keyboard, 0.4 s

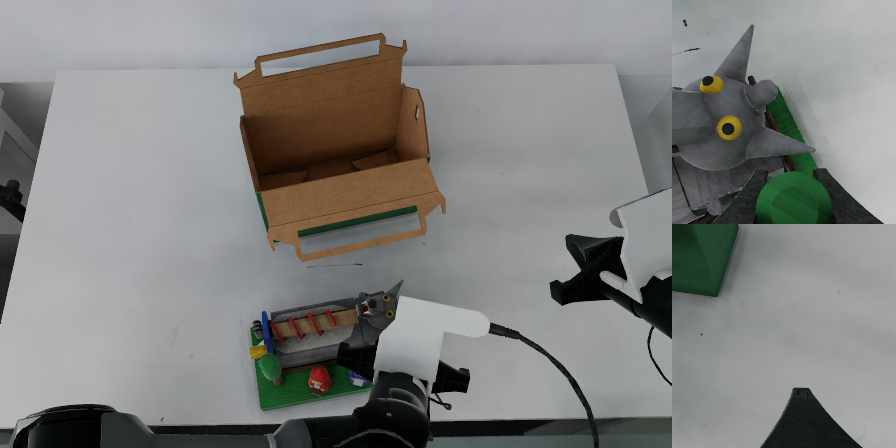R 270 650 268, -27 68 68, 93 0 37, 0. L 73 724 173, 13 80 59, 98 0 -22, 22. Camera 850, -1 91 42, 100 1 0

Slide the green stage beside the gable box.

L> d5 e1 x11
